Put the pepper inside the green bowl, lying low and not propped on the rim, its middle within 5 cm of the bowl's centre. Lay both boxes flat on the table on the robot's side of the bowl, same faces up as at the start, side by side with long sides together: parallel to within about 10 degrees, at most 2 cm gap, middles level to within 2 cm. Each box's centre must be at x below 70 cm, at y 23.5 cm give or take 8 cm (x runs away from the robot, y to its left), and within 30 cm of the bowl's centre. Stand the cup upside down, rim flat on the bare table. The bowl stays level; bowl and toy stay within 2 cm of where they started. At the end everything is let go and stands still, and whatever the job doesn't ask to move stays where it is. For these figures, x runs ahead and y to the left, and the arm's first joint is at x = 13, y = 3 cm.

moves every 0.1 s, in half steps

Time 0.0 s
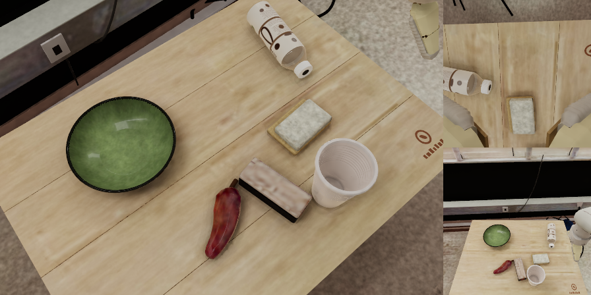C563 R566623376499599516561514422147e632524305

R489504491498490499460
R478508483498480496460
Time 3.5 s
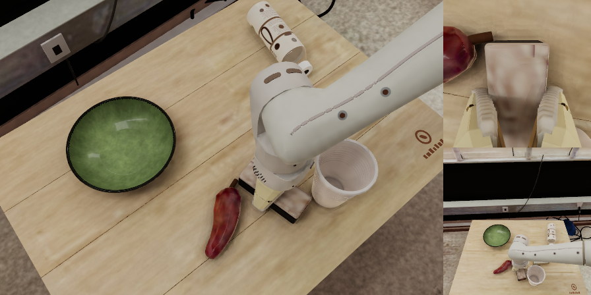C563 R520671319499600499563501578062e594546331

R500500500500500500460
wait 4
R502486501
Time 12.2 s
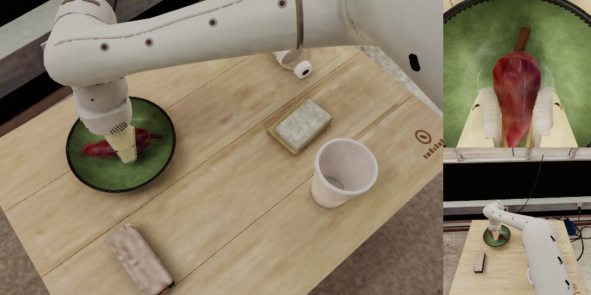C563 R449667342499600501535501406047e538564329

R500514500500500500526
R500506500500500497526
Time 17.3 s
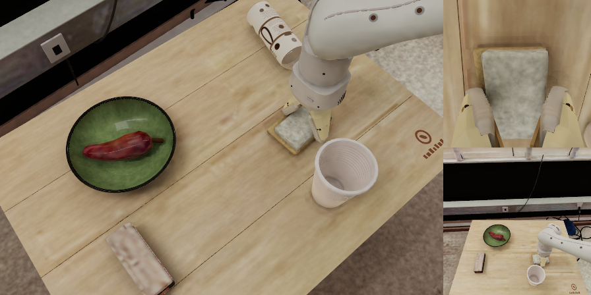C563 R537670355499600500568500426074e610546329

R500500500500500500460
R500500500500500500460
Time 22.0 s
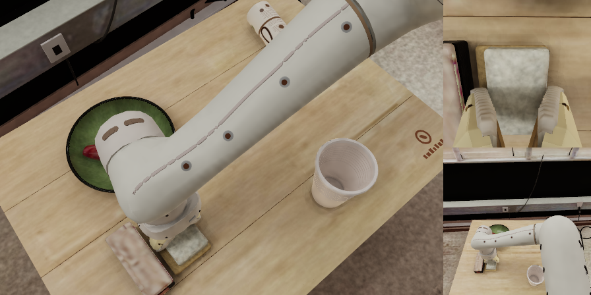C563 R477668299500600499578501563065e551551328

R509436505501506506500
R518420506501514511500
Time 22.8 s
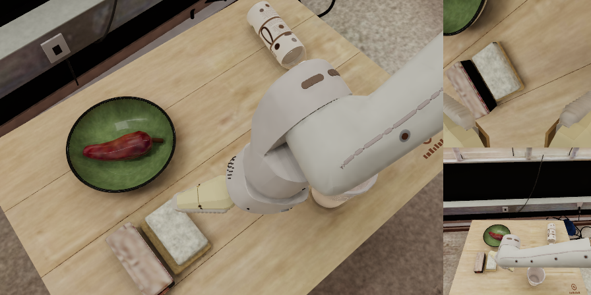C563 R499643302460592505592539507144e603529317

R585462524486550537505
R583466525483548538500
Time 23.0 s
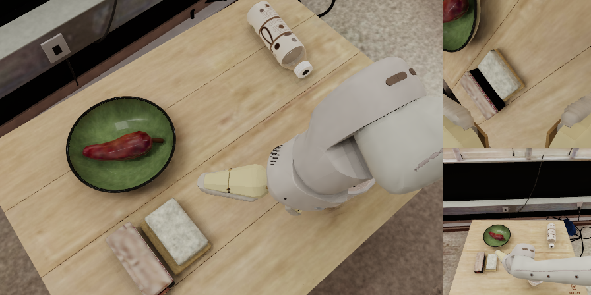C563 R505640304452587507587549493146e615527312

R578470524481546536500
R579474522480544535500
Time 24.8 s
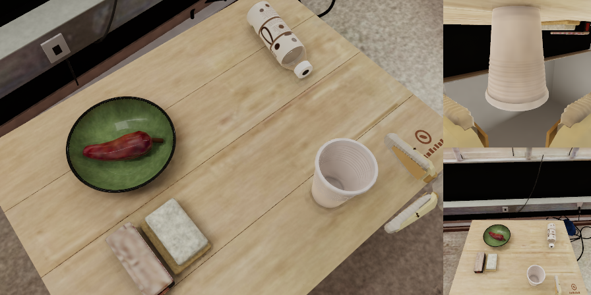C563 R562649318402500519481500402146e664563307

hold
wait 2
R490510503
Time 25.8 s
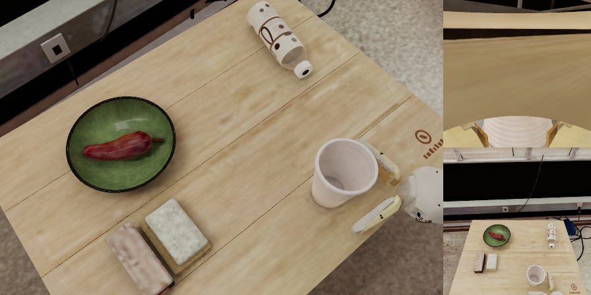C563 R551658321402500519481500402146e661575314

R475508503
R486502502500500500460
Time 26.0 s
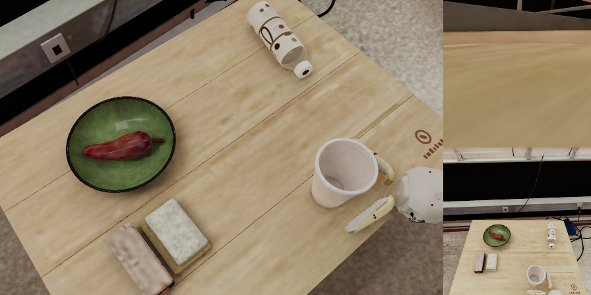C563 R550659321402500519481500402146e660577315

R494500501500500500460
R499500502501500498460
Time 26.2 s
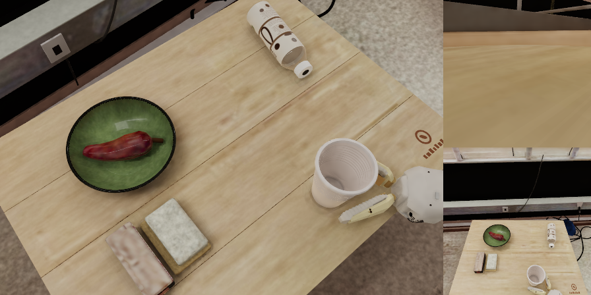C563 R549659321402500519481500402106e660577315

R499500502501500498460
R499498502500500500460
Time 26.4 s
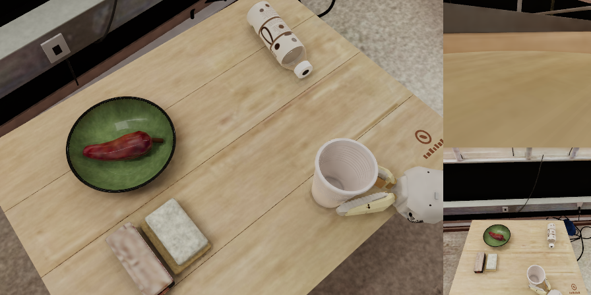C563 R549659321402500519481500402083e660577315

R499498502500500500460
R499498502500500500460
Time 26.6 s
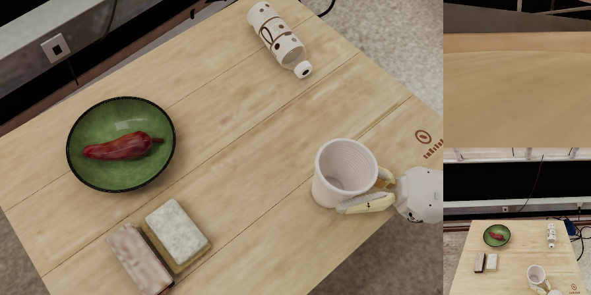C563 R549659321402500519481500402076e660577315

R499498502502500501460
R499498502502500501460
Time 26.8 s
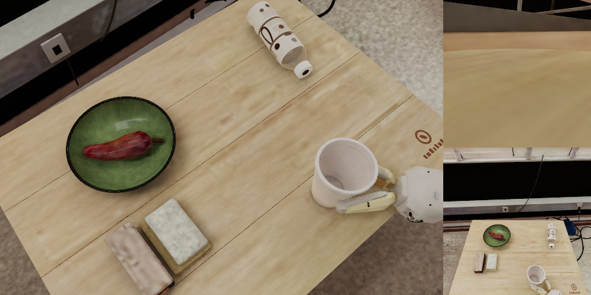C563 R549659321402500519481500402076e660577315

hold
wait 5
R498484499
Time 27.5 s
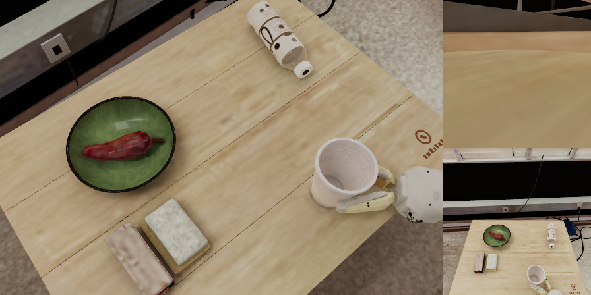C563 R549659321402499519481501402076e660577315

R500470500
R502450501510502497490
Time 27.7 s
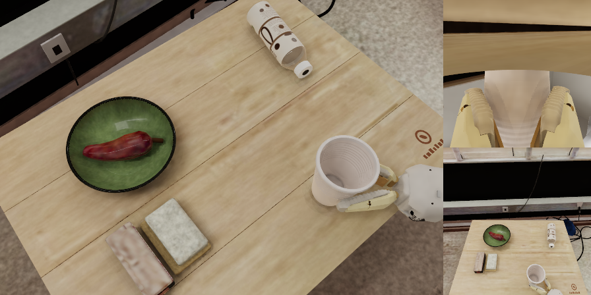C563 R548655321402499519481502402076e660574313

R503436502519502495490
R503444502549500490490
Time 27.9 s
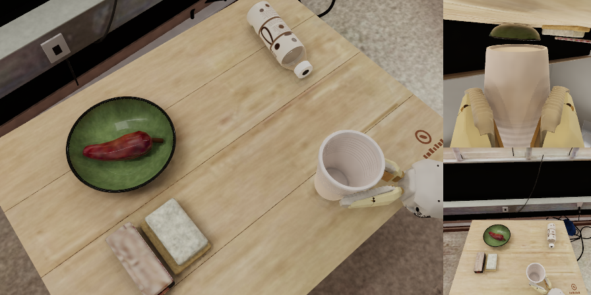C563 R548649320402499519481513403076e662569310

R503460502576500484490
R503472502588502483490
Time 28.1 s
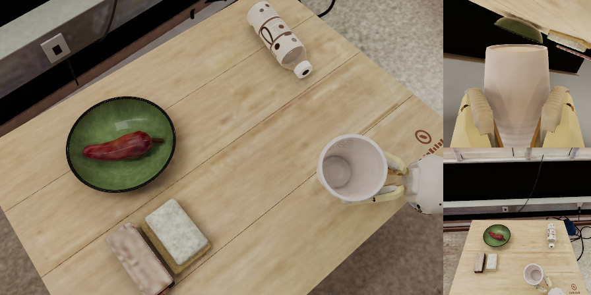C563 R548646320402500519483544412076e665566306

R505476504592502484490
R505482507592502484490
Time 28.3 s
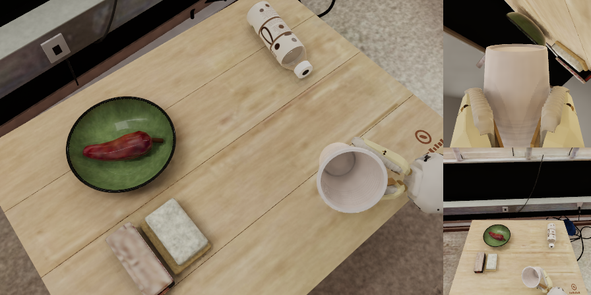C563 R548644320402499518487572432076e669566301

R505486507592502484490
R505490504592502484490
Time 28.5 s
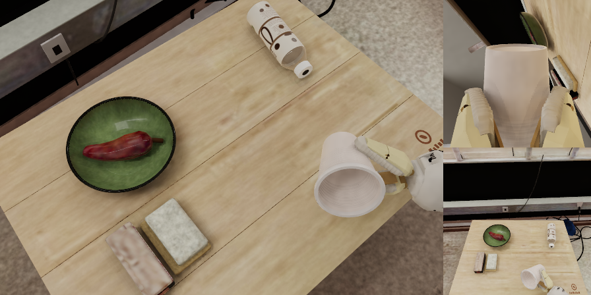C563 R548643320402499518491588454076e672567297

R503494502592502484490
R505496504592502484490
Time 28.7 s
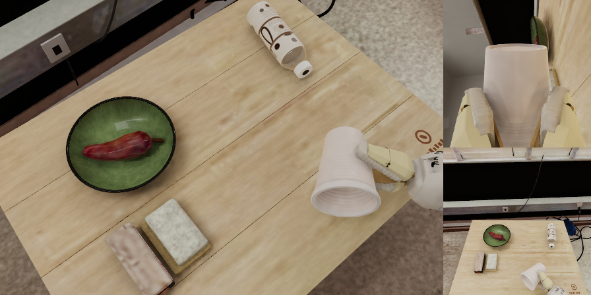C563 R548643319402499517499600497076e677570291

R505498504589502484490
R505500504590502482490
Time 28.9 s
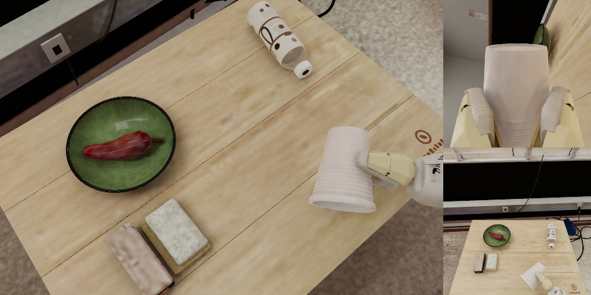C563 R548643319401499517503597523076e680573287

R503500502592502484490
R503502502591502485490
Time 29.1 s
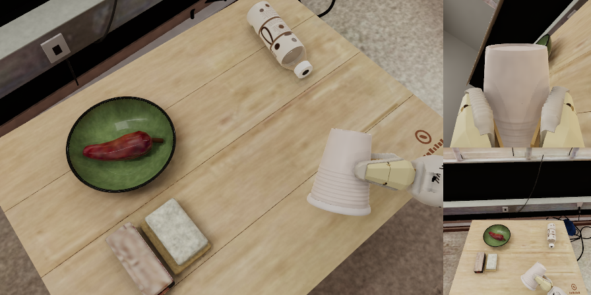C563 R548643319401500517511577563076e684579281

R502506504589502484490
R502512504589502484490
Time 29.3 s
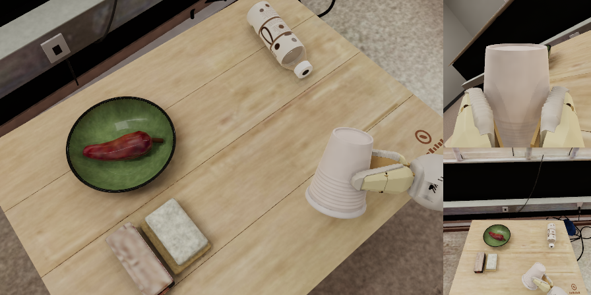C563 R548645319401501516515550585076e686584277

R503516502591502485490
R503528502574502487490
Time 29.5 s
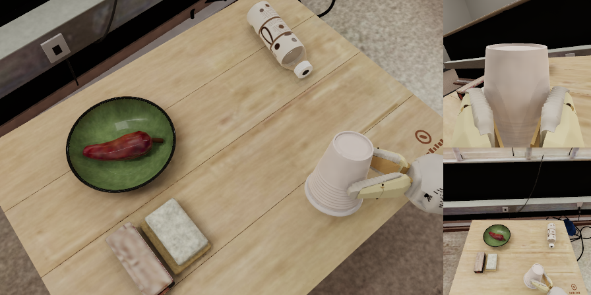C563 R548647319401501517516519597076e688591273

R503538502559502490490
R503544502529502495490
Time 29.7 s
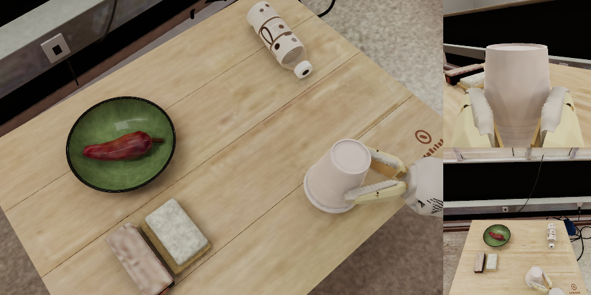C563 R548651319401501517517501599076e689597272

R502548501
R500540500
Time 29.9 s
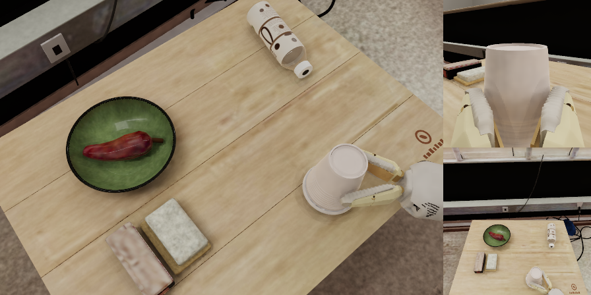C563 R548655320402501518518500598076e689600272

R500530497
R501516498500500500540
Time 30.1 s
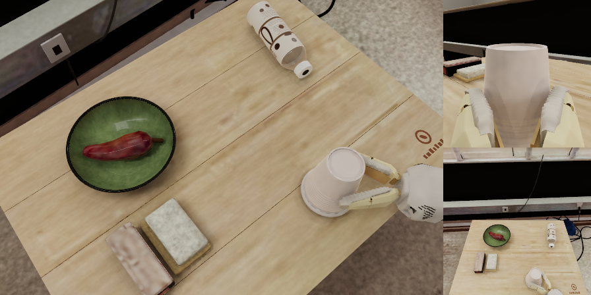C563 R548657320402501518518500598079e688602272

R501508498500500500540
R500504500500500500540
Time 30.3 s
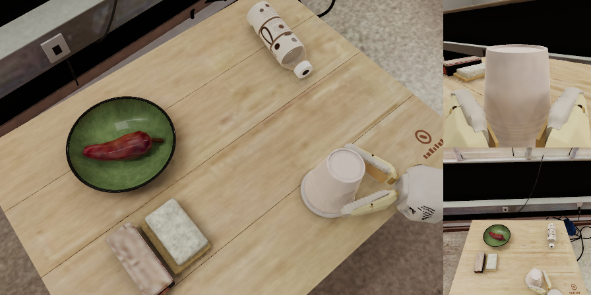C563 R548658320402500518518500598109e688603272

R500502500500500500540
R501502498500500500530
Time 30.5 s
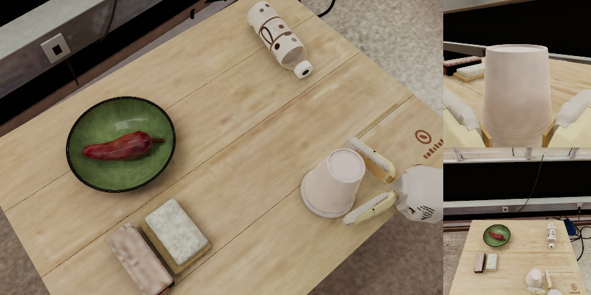C563 R548658320402500518518500598137e688603273

R501502498500500500516
hold
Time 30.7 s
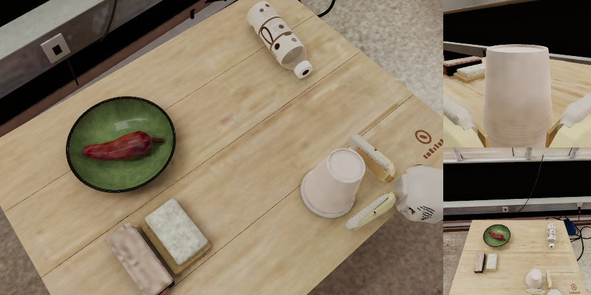C563 R548658320402500518518500598146e688603272

hold
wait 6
R511486499
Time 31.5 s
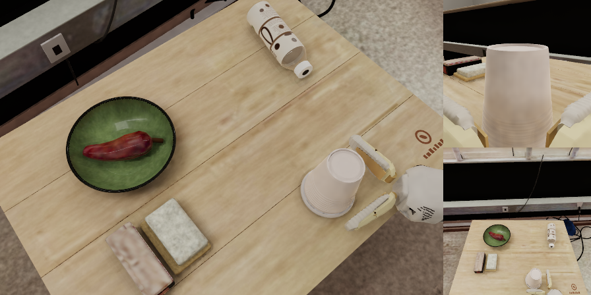C563 R549658319402500518518500598146e689602272

R524472496
R541452494
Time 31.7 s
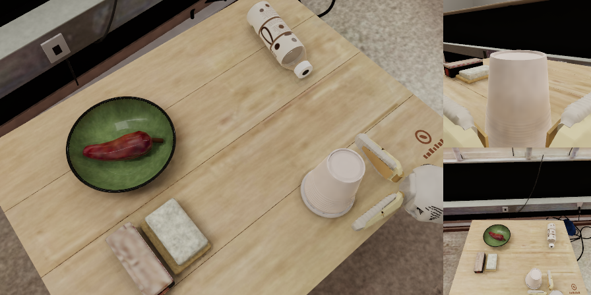C563 R551654319402500517517500598146e690598269

R549436493
R538416497
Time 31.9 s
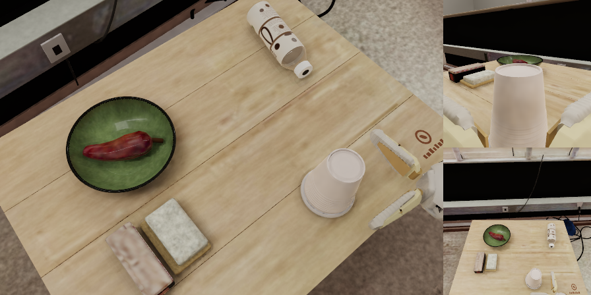C563 R556648318402500518518501598146e691591265

R523402500
R502418501
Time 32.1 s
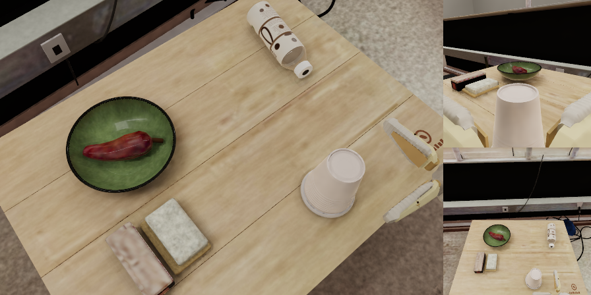C563 R557640318402500518518501598146e692584262

R489442504
R490472503
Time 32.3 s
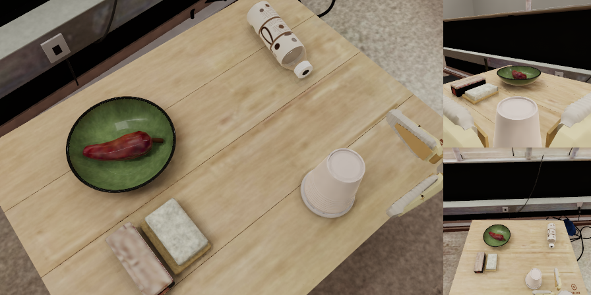C563 R556634318402500518518500598146e691580261

R497488500
hold
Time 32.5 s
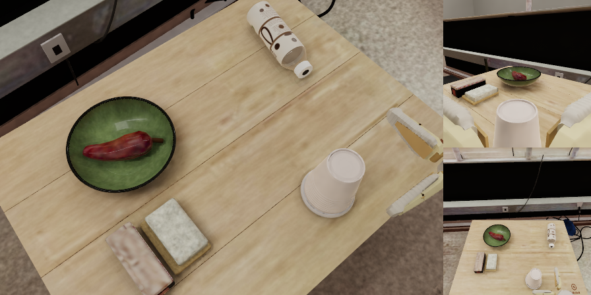C563 R556633318402500518518500598146e691579261

hold
hold
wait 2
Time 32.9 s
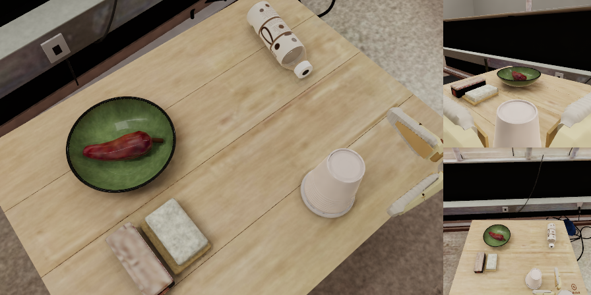C563 R556633318402500518518500598146e691579261

hold
hold
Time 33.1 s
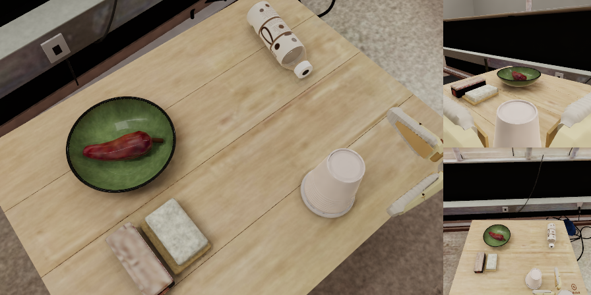C563 R556633318402500518518500598146e691579261

hold
hold
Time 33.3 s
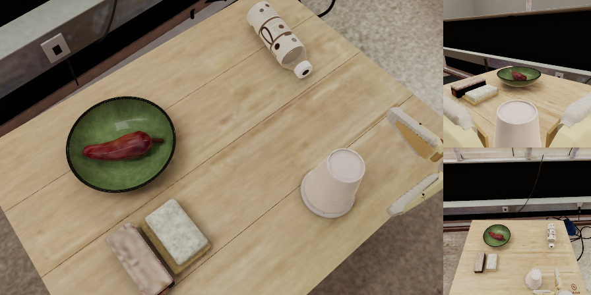C563 R556633318402500518518500598146e691579261

hold
hold
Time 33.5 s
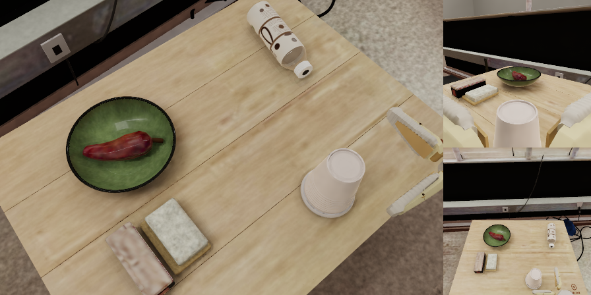C563 R556633318402500518518500598146e691579261

hold
hold
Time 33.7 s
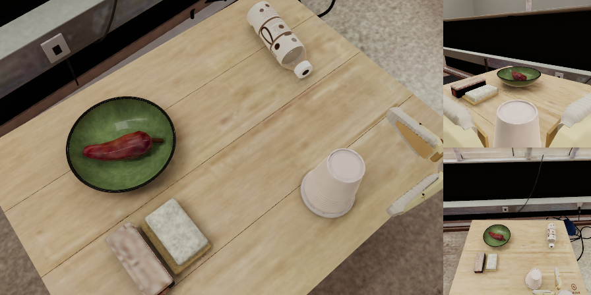C563 R556633318402500518518500598146e691579261

hold
hold
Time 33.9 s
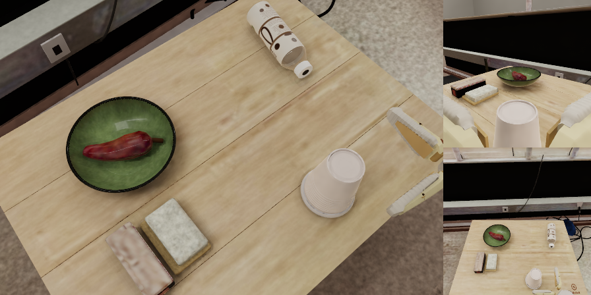C563 R556633318402500518518500598146e691579261

done
